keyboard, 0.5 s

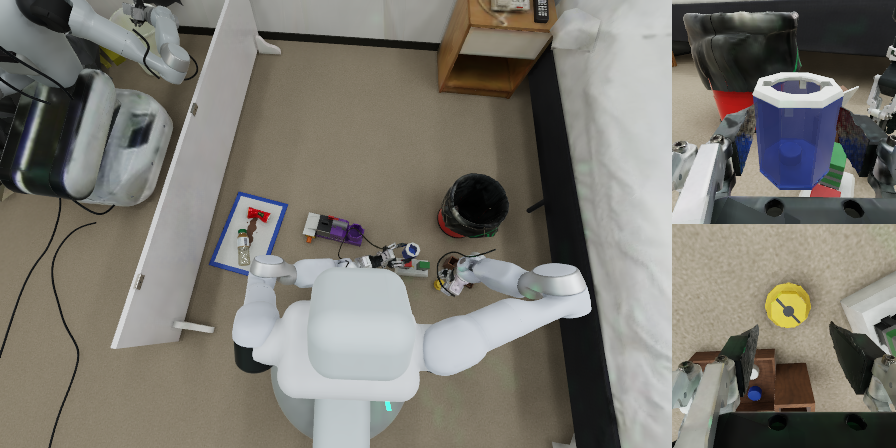R 488 1399 208, -1 100 0, -81 0 59, 55. L 322 1285 321, 95 7 31, 31 0 -95, 58. Camera 1491, 0 95 32, 100 0 0

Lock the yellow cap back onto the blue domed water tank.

R> d1 f43 s1 e1 L> x41
